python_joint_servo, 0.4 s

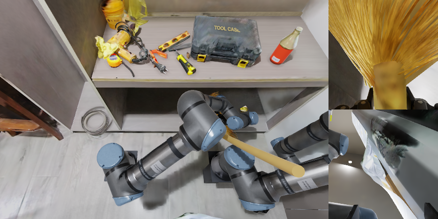R joints -164 -139 -132 -107 78 -17, -170 -362 -294, -46 84 29, -87 -35 -34, 88. L joints -150 -151 -73 -74 124 -2, 338 -266 -467, 30 61 -73, -83 -21 -52, 45. Camera -193 35 622, 50 1 -87, 1 -100 -1
right.servo_j([-2.859, -2.420, -2.309, -1.862, 1.368, -0.305])
right.gripper.move(0.088)
left.servo_j([-2.620, -2.628, -1.268, -1.299, 2.171, -0.040])
left.gripper.move(0.045)

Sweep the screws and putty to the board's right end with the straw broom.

left.servo_j([-2.606, -2.594, -1.363, -1.224, 2.175, -0.023])
left.gripper.move(0.005)
